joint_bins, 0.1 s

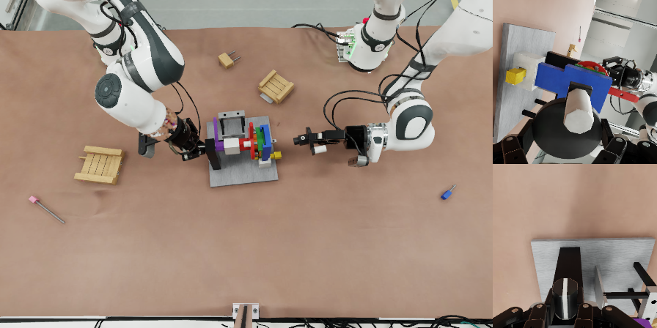R joints 29 17 5 -117 27 141 97, 493 -131 172, -4 34 -94, -99 -10 1, 27. L joints 10 28 -18 -131 -85 105 49, 459 215 164, -4 -99 -13, 29 -13 95, 76. Camera 827 30 932, -34 -2 -94, 0 100 -2

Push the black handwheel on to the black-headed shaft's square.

128 128 128 128 128 128 128 0 128 132 126 130 127 125 132 102
